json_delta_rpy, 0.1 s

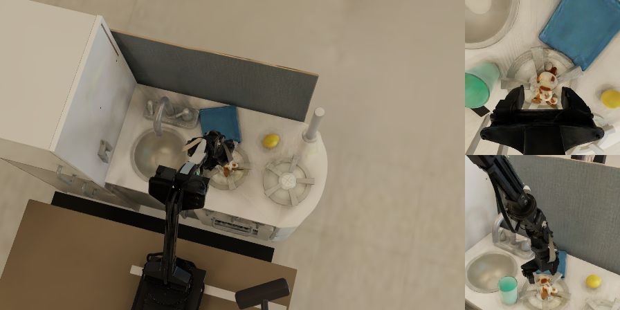R 325 -15 72, 4 -7 -100, 84 -54 7, 55. Camera 30 -155 1368, 23 8 -97, 27 -96 -2

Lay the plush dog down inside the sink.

{"arm": {"position": {"x": 0.7, "y": -0.4, "z": -4.7}, "grip": 0.99}}
